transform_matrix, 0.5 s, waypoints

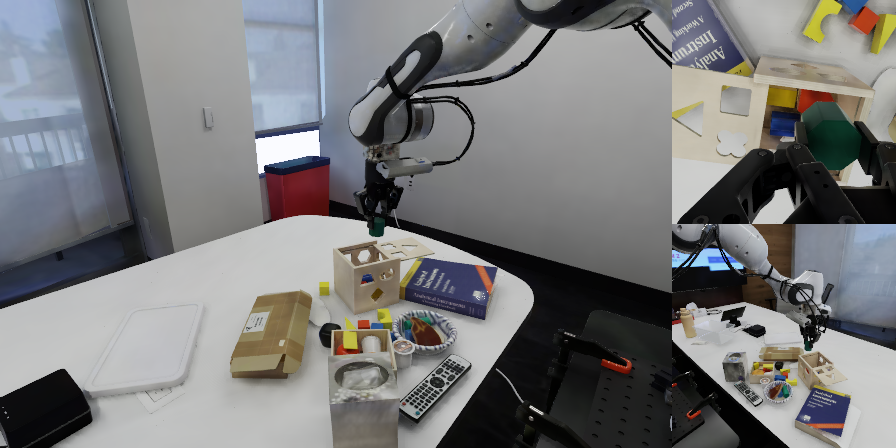R 666 -237 248, 4 3 -100, 34 94 4, 38. Camera 158 544 616, 59 -72 -37, -78 -63 -3
matrix: -0.940 0.338 0.038 0.666 0.340 0.940 0.031 -0.237 -0.026 0.042 -0.999 0.248; gripper: 0.038

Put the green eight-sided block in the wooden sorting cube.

matrix: -0.908 0.419 0.021 0.709 0.420 0.907 0.047 -0.239 0.001 0.052 -0.999 0.204; gripper: 0.000
